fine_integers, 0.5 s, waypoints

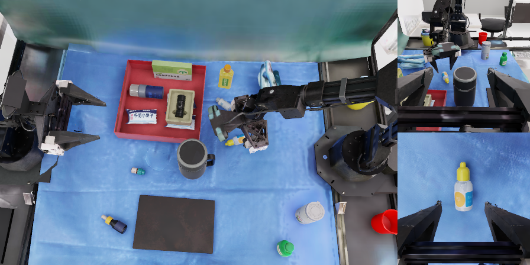R 62 -153 53, -5 12 -99, 94 33 -1, 53. L -9 186 301, -3 -100 -6, -100 3 -1, 69. Camera -272 -29 942, 35 0 -94, 3 -100 1
6174,-15263,5331,-17529,-24707,-1049,5257,-927,18550,30088,12292,-12747,11658,6873

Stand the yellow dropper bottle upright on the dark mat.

6067,-14756,1968,-17455,-24755,-1112,5084,-925,18550,30088,12294,-12728,11655,6872
